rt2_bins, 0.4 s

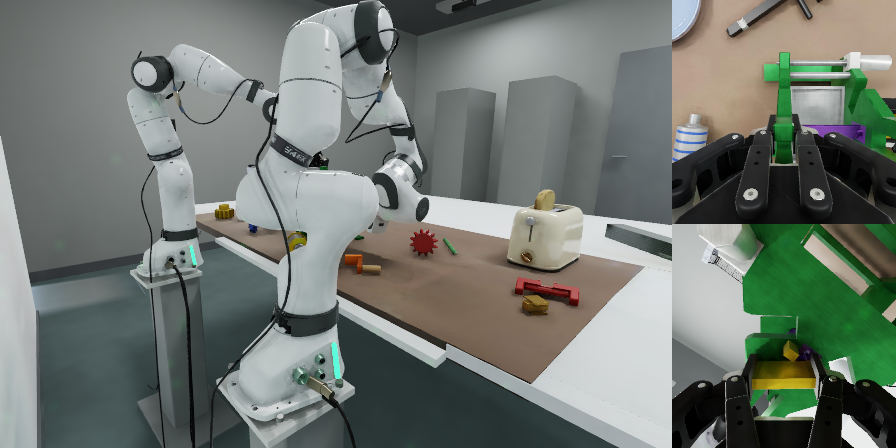R 416 -13 150, 0 100 -5, -80 -3 -60, 51. L 415 110 209, 26 2 -97, 3 -100 -1, 17. Camera -346 -914 327, 62 75 -22, 77 -64 0

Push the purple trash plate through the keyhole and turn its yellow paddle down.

0 129 129 125 125 184 127 223 128 128 128 128 128 128 255
